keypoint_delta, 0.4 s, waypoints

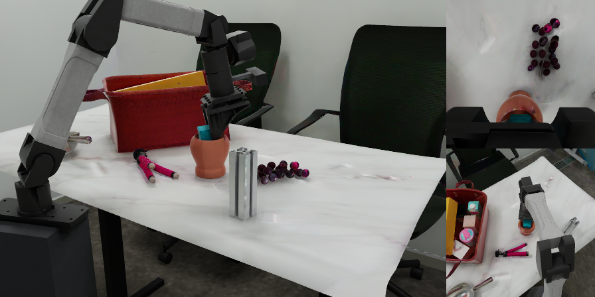R -29 333 1084, 19 98 5, 21 1 -98, 37. Camera 432, 0 32 95, 100 1 0

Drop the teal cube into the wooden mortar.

R500518502504501461489500533
